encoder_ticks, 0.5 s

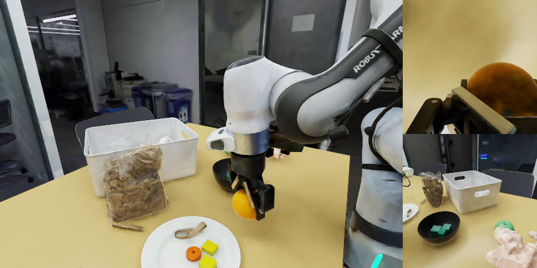R joints 10 -30 19 -164 7 130 -31, 280 133 96, -8 -11 -99, -79 61 0, 74. Camera 180 581 451, 43 -83 -35, -89 -46 0
2163,1705,2264,182,2123,3529,1694,74

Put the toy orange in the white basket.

2117,1737,2235,264,2085,3483,1658,34
